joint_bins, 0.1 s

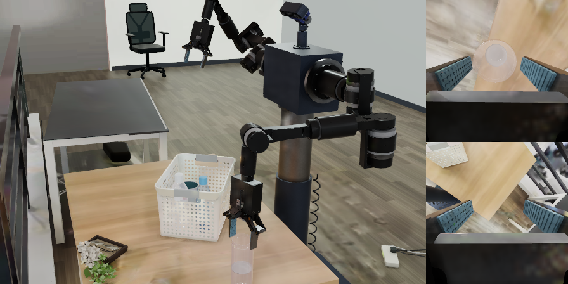R joints 52 1 -107 103 124 -19, 299 -488 518, 28 0 -96, 63 -76 18, 84. L joints 4 22 -79 93 -83 149, 470 525 175, 6 2 -100, 35 -94 0, 83. Camera 982 1682 959, -32 -88 -34, -94 34 0

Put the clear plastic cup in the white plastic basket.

128 128 128 128 128 128 255 129 128 128 128 129 128 238
